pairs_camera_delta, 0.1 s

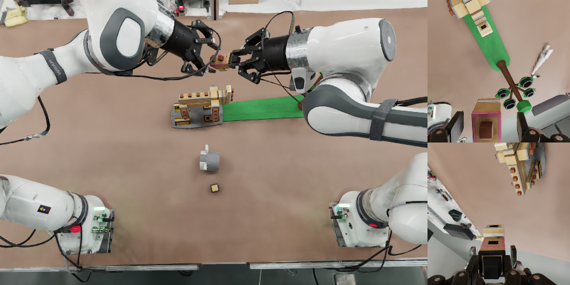R 59 -223 682, -68 -15 72, -21 98 0, 30. L 4 -239 726, 69 15 70, 21 -98 0, 60. Camera 1032, -1 -35 -94

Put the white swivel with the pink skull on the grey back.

R: position x=+0 y=+0 z=+0 grip=-30 | L: position x=+6 y=+4 z=+6 rotation rx=+0.2 ry=+0.1 rz=+0.2 grip=-1
